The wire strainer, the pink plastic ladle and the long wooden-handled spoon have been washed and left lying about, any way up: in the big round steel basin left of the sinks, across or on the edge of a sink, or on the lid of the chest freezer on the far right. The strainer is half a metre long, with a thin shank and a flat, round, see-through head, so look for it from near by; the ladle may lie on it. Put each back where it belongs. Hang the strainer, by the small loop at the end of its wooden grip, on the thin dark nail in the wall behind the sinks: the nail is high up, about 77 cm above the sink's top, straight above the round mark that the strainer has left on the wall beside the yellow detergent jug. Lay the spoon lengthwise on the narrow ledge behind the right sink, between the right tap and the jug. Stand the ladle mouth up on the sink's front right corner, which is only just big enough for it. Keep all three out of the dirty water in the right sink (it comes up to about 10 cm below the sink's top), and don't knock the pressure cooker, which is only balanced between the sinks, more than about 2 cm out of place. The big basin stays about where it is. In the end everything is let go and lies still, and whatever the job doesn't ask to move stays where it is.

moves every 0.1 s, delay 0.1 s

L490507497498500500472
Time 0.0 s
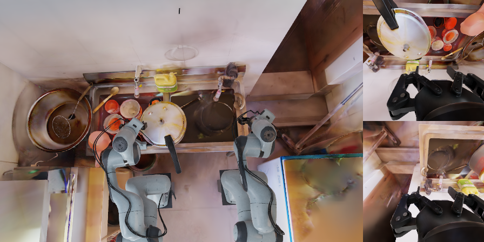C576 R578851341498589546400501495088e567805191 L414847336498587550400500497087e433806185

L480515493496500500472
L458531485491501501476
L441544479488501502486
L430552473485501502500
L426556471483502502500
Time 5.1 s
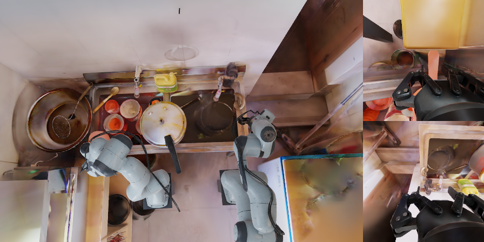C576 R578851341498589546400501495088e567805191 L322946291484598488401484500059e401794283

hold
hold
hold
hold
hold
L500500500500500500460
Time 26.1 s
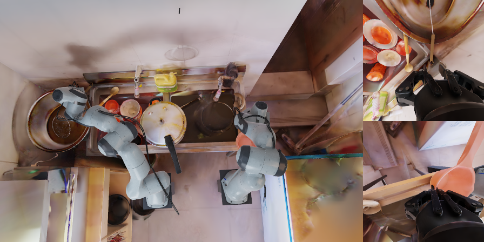C576 R590931330495595470484470406005e572781272 L305899406496591541426470560044e399815306

hold
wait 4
R499499500500500501535
R500499500500500501535
R500499500500500501533
R501500499499500500523
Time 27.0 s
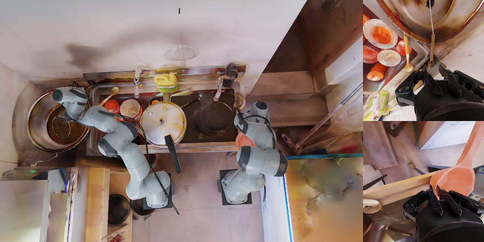C576 R590930330494595471484470406022e572781272 L306898406497591541426470560044e399814306

R501500499499500500513
hold
hold
hold
hold
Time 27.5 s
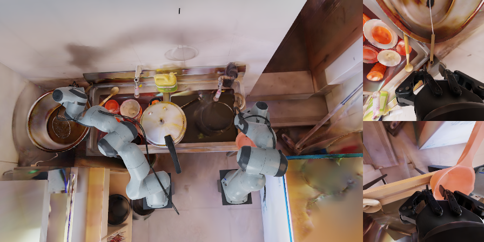C576 R590930330493595471484470406039e572781272 L305898406496591541426470560044e399814306

hold
hold
hold
hold
hold
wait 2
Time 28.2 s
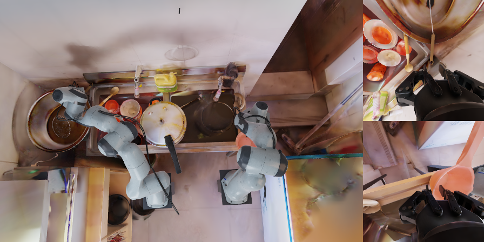C576 R590931330493595470484469406039e572781272 L305898406496591541426470560044e399814306

hold
hold
hold
hold
hold
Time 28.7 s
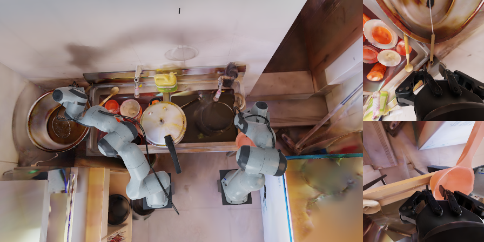C576 R590930330494595470484469406039e572781272 L305898406496591541426470560044e399815306

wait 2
R500491502 L494511503501500501500
R501483505 L490522506
R501472508 L482541511503500502500
R501463510 L475556517504500503500
R499453510502502501500 L471563521506501503500
R498446509503502501500 L468565525507501503500
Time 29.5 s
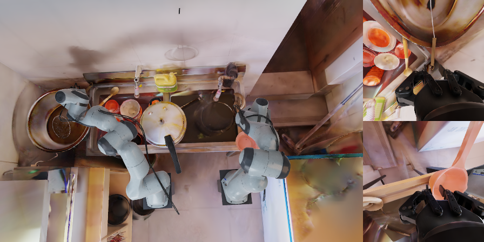C576 R591924332496594467486467407039e576781268 L302909406494591540425469559044e397819308

R498447506504503501500 L471555525507502502500
R498450504504503501500 L474546525506502501500
R499460502503502501500 L480536526506502501500
R499470501503502500500 L483530527506502501500
R500482500502502499500 L487526526506501500500
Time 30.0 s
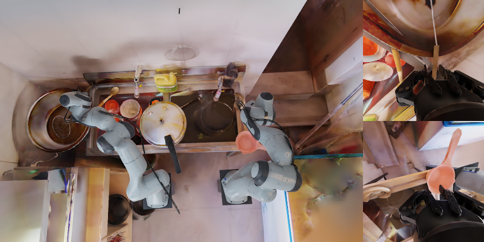C576 R591907335493595469486468406039e586781255 L295928411491590542426466558044e390835312

R501491498502502498500 L490525525505501500500
R501496498501501497500 L491522522505500499500
R502498498501501497500 L492519519505500499500
R502499498501501497500 L492513515504500499500
R502499498501501497500 L493508512504500499500
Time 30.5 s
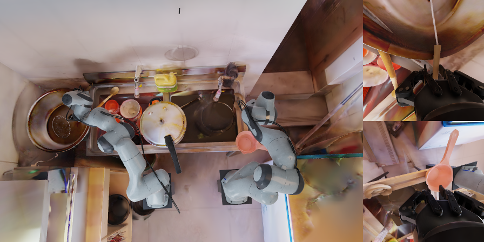C576 R591904335492595469486468406039e588781251 L294935416491590543428464559044e387845313

R501499498 L494505509504500498500
R499500498 L495504507504500498500
R497501498 L496504506503500498500
R497502498 L497504505503500498500
R498502498 L498504505503500498500
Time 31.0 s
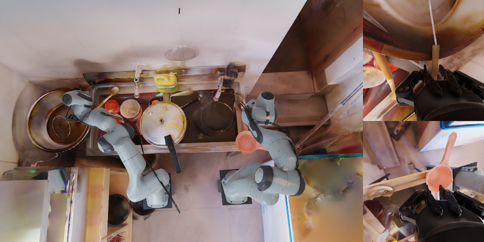C576 R592903335494595470484469406039e590782250 L293936417490589545428463558044e385848313

L499502504
L500500503
L501499502
L503498501
R501501502 L503499500
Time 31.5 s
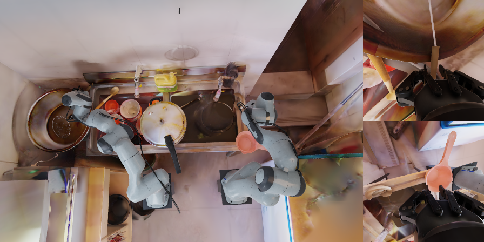C576 R591903334494595470484469406039e590782249 L292937418491588547427462557044e384851312

R501501502 L502500499
R501501502 L502500499
R501501502
R501501502
R501501502
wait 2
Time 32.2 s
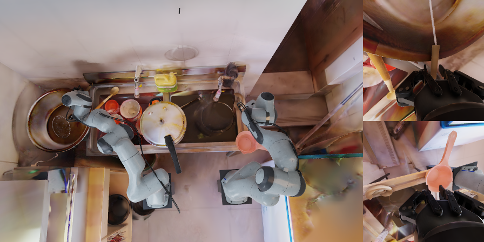C576 R591903334494595470484470406039e590782249 L292937419492588547427463557044e384851312

hold
hold
hold
hold
hold
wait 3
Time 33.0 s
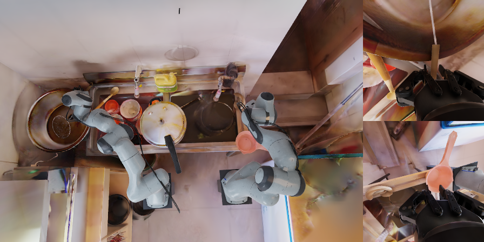C576 R591904335494595470484470406039e590782250 L292937419492588547427463557044e384851312

hold
hold
hold
hold
hold
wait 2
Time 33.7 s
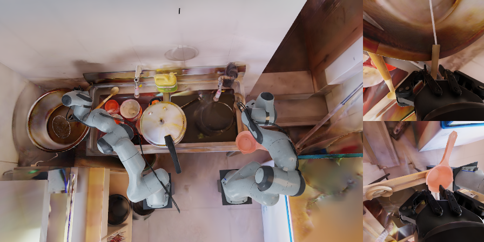C576 R591904335494595470484470406039e590782250 L292937419492588547427463557044e384850312

hold
hold
L499500500500500500460
L499500500500500500460
L499500500500500500460
L499500500500500500469
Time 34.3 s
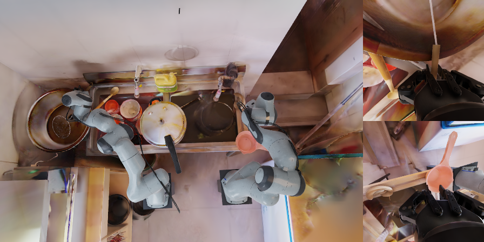C576 R591904335494595470484470406039e590782250 L292937418492588547427463557026e384850312

L499500500500500500479
L499500500500500500488
L499500500500500500489
L499500500500500500489
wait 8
L499490500502499498490
L499479500504498496490
L498458499508495492490
L498441497511493489490
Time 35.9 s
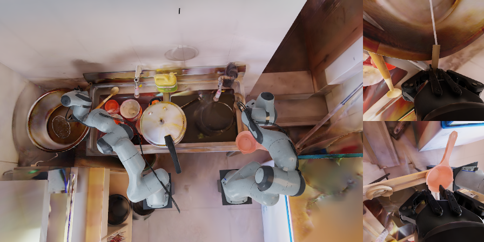C576 R591904335494595470484470406039e590782250 L291934418493587548426463556010e384848311

L497427493515489486490
L497419488517486483490
L496418483519483482490
L495420479519480482490
L492424474520478483490
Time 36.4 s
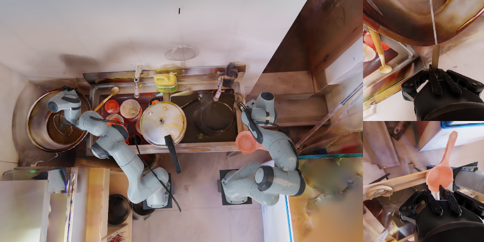C576 R591904335494595470484470406039e590782250 L285907416496576565413465536010e381834305

L488427471521475484490
L481432466522472486490
L477437461522470487490
L478437462519472490490
L481436463516476492490
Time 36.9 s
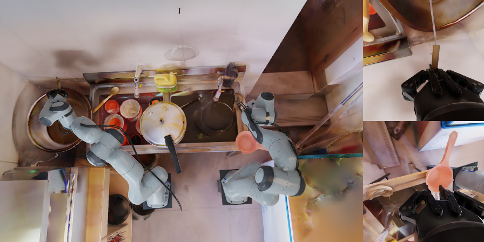C576 R591904335494595470484470406039e590782250 L274878406484555582403476497010e382816295

L489431473511483495490
L496428481506489496490
L501434487503493497490
L502443490500495498490
L501460491499496498490
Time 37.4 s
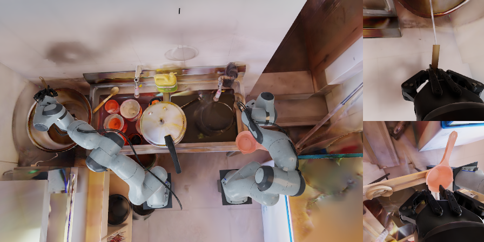C576 R591904335494595470484470406039e590782250 L268852399473544586404482479010e386806288

L500473493498497498490
L501487496498498498490
L501495498498498498490
hold
hold
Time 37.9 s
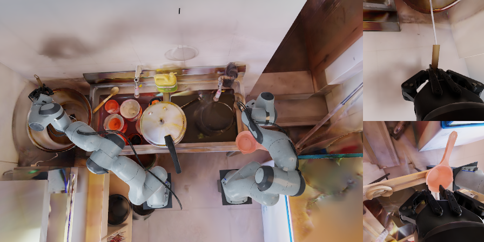C576 R591904335494595470484470406039e590782250 L269842397472544585404482478010e388803285

hold
hold
hold
hold
hold
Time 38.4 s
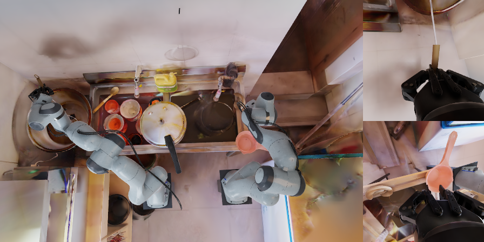C576 R591904335494595470484470406039e590782250 L269843397472546584404483477010e389803286

hold
hold
hold
hold
hold
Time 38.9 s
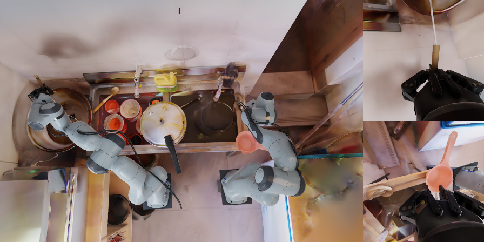C576 R591904335494595470484470406039e590782250 L269842397472546584404484477010e389802286

hold
hold
hold
R496489503502501503500 L509493503
R493478506504501506500 L518485506
R488457512507501512500 L538468512
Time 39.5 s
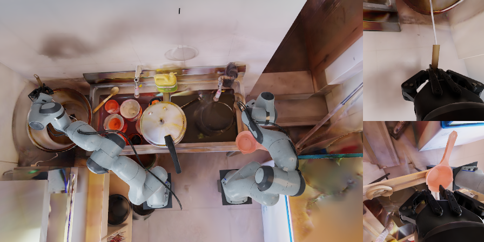C576 R591903335493595470484470406039e590782249 L269841398471546584404483476010e390802285

R482441516511501516500 L555455515
R479429518513501519500 L568446515
R479425518514502521500 L574443513
R479424516514502521500 L575445509
R480425516514502521500 L575448507
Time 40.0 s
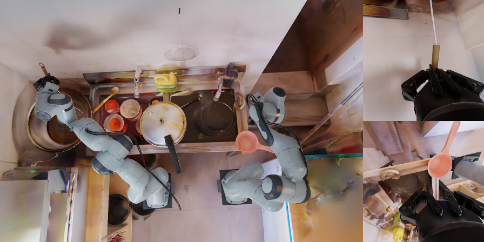C576 R585882343473595481488477403039e597785240 L289822407471545584405482476010e401794283

R480426516514501520500 L574451506500499498490
R479427516514501519500 L574452506
R478427517513501519500 L574454507502499498490
R478427518513501519500 L574454507502499498490
R478427518513501519500 L575456506502498498490
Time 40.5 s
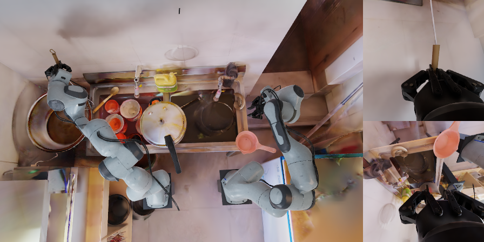C576 R577855350449586498489491401039e605791232 L317800413470543585405483475010e414785274

R479428518512501519500 L575456506502498497490
R480428517512501519500 L576457506502498497490
R481429517512501519500 L577458506502499497490
R482429518512501519500 L578460506502499498490
R482429520512502520500 L578461506502498498490
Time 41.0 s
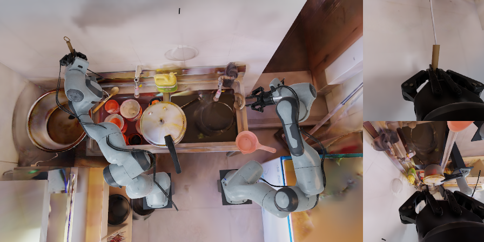C576 R569827357429570511489504401039e611795231 L346780418469541586405485473010e422781266

R482429522512502520500 L579463506502498498490
R482429523511503520500 L579465506502498497490
R482429523511503520500 L580468505502498497490
R482429523511503521500 L579470505501498497490
R483428523511503521500 L579471504500497497490
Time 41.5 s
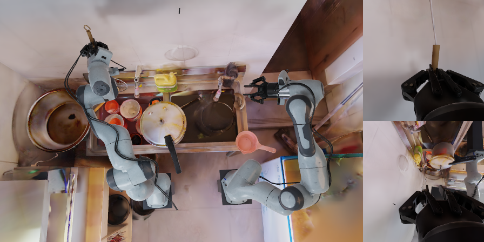C576 R562800364414547521486517402039e617798234 L379765422468536588405487471010e427780260

R483428522511503521500 L578473504500497497490
R483429522511503521500 L579476504501496498490
R483429521511503521500 L579478504501496498490
R485436519510502518500 L579483504501495497490
R487442516509502516500 L579486503501495497490
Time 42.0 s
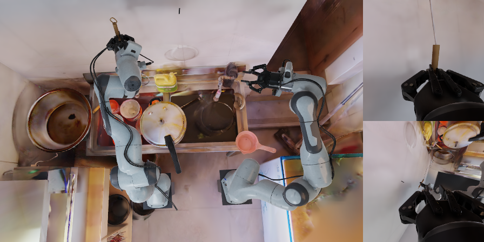C576 R555774372406520528478526406039e622801241 L414755423468534588405490469010e432779258

R490455512508502512500 L579491503501495497490
R493465510506502510500 L579496504502495497490
R496479505504502506500 L579502505502496497490
R499487503503501504500 L579507506502496497490
R500493501502501502500 L575513505502495497490
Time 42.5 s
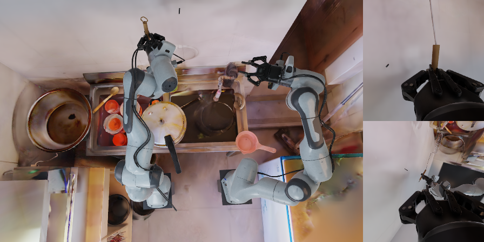C576 R551760376405506529474529408039e624802246 L449752421466531589406492467010e436780260

R500495501 L572516504501495497490
R500496501 L561517505501496497490
R500496501 L551516505501496497490
R499497501 L533512507500496498490
R499498500 L521509508500496498490
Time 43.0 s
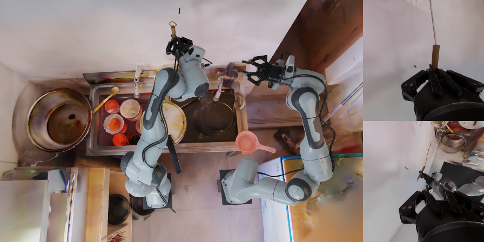C576 R552759376405504530473530409039e624803247 L478758418465528589407495465010e441781265

L507505509499496498490
L499502509499496498490
R500502499 L494501508499497498490
R500503499 L493500507498497499490
R500503499 L493501507498497499490
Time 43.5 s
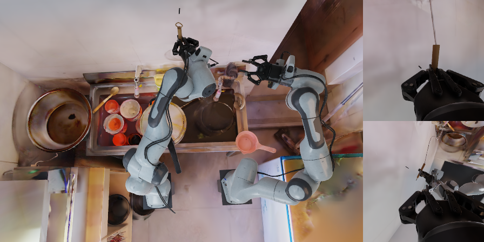C576 R552758376405503530472530409039e625803247 L483760419464527589407496464010e442782268

R499503499 L493501507498497499490
R500503499 L495502507
R500503500 L498502505
R500502500 L499501503
hold
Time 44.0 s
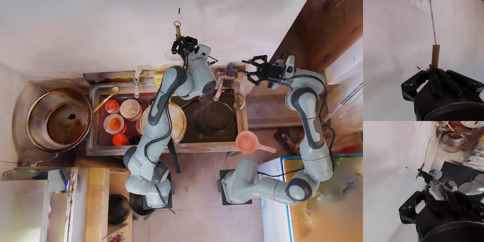C576 R551758376405503530472530409039e625803247 L482760420462529588408497461010e443783270

hold
L499499498
L499500498
hold
hold
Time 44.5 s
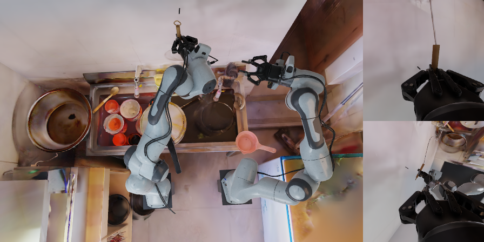C576 R551758376405504530472531409039e625803247 L482760421462529588408496462010e443783271

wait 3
L500507506
L500513513
L502522523
L503527532
L505530538
L506529541
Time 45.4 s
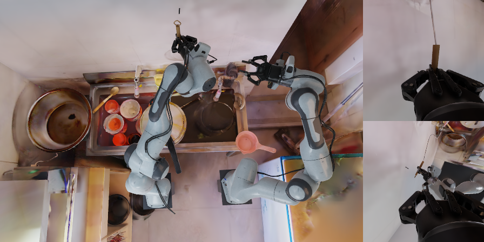C576 R551758376405504530472531409039e625803247 L481766425461531587408494461010e443784274

L507523540502501498490
L507518537502502498490
L508510532503502497490
L508505527503502498490
L508501524503501498490
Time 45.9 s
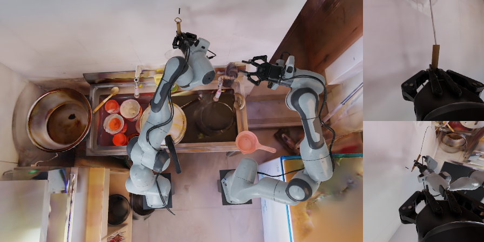C576 R551758376405504530472531409039e625803247 L481776436461532586408493461010e444788283

L509500522503501498490
L509500522503501499490
L508500522503501499490
L508500522
L508500522
